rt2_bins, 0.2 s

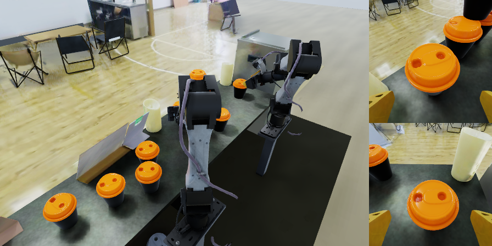R 230 -455 120, 89 4 -44, 4 -100 0, 93. L 328 -24 102, 67 -60 -44, -67 -74 0, 94. Camera -196 606 663, 51 -61 -61, -77 -64 0

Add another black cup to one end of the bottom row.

0 128 128 128 128 128 128 0 139 120 110 128 128 128 0
